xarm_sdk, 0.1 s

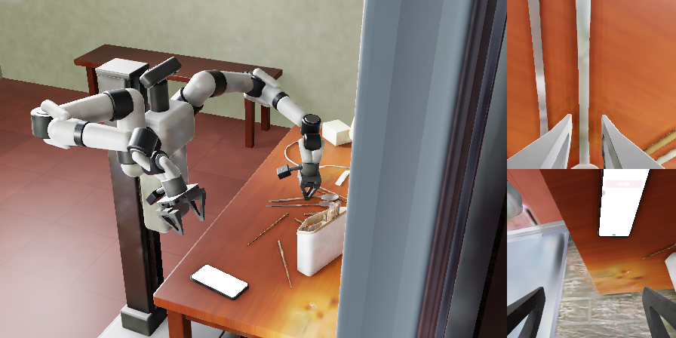R 319 -334 208, 42 -7 -91, 18 98 0, 80. L 446 220 19, -6 -1 -100, -47 88 2, 25. Base. Camera 1037 -1513 1133, -36 80 -49, 91 41 0
right.set_servo_cartesian([319.4, -334.4, 208.4, 179.8, 25.0, 169.4])
right.set_gripper_position(757)
left.set_servo_cartesian([446.5, 220.2, 19.2, 178.9, -3.5, -152.1])
left.set_gripper_position(234)
base.move(0.0, 0.0, 0.0)

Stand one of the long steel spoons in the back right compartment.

right.set_servo_cartesian([319.4, -334.5, 208.5, 179.8, 25.0, 169.3])
right.set_gripper_position(760)
left.set_servo_cartesian([446.4, 220.3, 15.9, 178.9, -3.4, -152.2])
